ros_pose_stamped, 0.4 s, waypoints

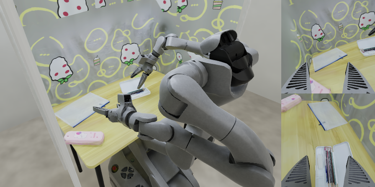R 583 -101 121, 30 48 -82, 94 -28 17, 119. L 370 254 204, 94 -2 -34, -12 -95 -28, 120. Camera -276 568 765, 63 -53 -56, -64 -77 0
right_pose: {position: {x: 0.5828, y: -0.1015, z: 0.1209}, orientation: {x: -0.751, y: -0.590, z: -0.278, w: 0.103}}
right_gripper: {position: 0.1194}
left_pose: {position: {x: 0.3697, y: 0.2536, z: 0.2042}, orientation: {x: -0.808, y: 0.129, z: -0.570, w: 0.080}}
left_gripper: {position: 0.1195}

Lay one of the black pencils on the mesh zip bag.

right_pose: {position: {x: 0.5938, y: -0.1772, z: 0.1161}, orientation: {x: -0.748, y: -0.640, z: -0.174, w: 0.034}}
right_gripper: {position: 0.1192}
left_gripper: {position: 0.1192}
